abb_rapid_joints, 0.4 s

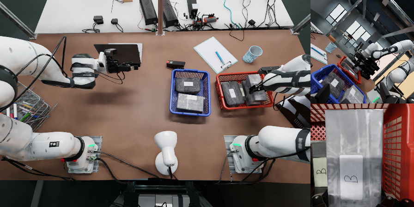R joints -19 -9 1 -162 -3 154 -17, 348 -639 90, 1 -3 -100, 3 -100 3, 78. L joints 5 10 -21 -138 -101 101 104, 434 137 289, -1 -100 0, -70 0 71, 88. Camera -11 34 933, 32 2 -95, 0 -100 -2
T_ROB_R: MoveAbsJ [-19.1,-8.7,1.3,-162.4,-2.6,154.5,-17.4], vmax, fine, tool0;
T_ROB_R: g_MoveTo 78.2;
T_ROB_L: MoveAbsJ [5.2,10.2,-21.0,-138.2,-101.0,101.0,104.4], vmax, fine, tool0;
T_ROB_L: g_MoveTo 88.0;

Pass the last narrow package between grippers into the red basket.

T_ROB_R: MoveAbsJ [-20.0,-3.9,2.1,-160.9,-7.4,157.7,-14.7], vmax, fine, tool0;
T_ROB_R: g_MoveTo 38.1;
T_ROB_L: g_MoveTo 88.4;
